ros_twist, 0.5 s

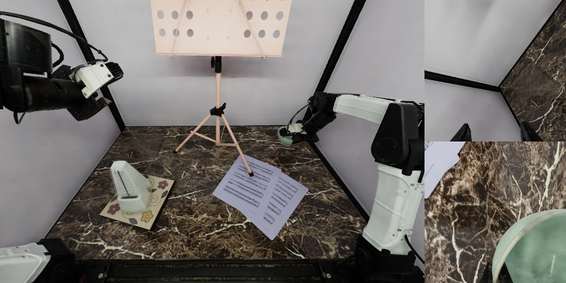R 467 -374 109, 27 25 -93, 96 4 29, 7. L 318 305 406, 91 0 -40, -34 -52 -78, 44. Camera -86 1 580, 76 1 -65, 0 -100 -1

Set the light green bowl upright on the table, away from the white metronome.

right_twist: {linear: {x: 0.043, y: -0.029, z: -0.077}, angular: {x: 0.01, y: 0.00, z: -0.08}}
right_gripper: {position: 0.000}
left_twist: {linear: {x: 0.000, y: 0.000, z: 0.000}, angular: {x: 0.00, y: 0.00, z: 0.00}}
left_gripper: {position: 0.045}
